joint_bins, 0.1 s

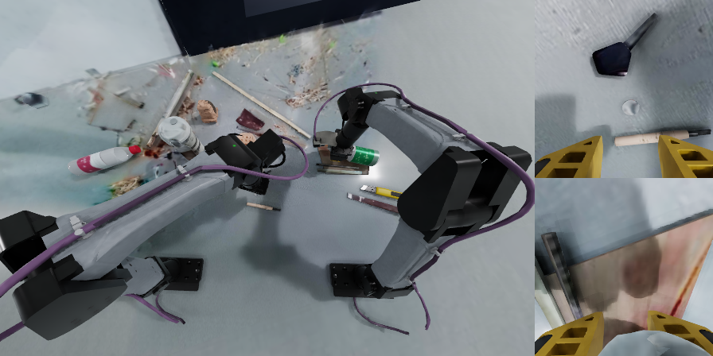R joints 7 130 105 -67 0 -73, 423 -256 33, -5 0 -100, 99 -17 -4, 27. L joints -45 114 91 -64 -2 -28, 281 40 88, 8 -2 -100, -29 -96 0, 35. Camera 160 -15 571, 28 3 -96, 3 -100 -2

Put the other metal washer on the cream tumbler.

128 128 126 130 128 129 60 128 128 126 130 128 128 99
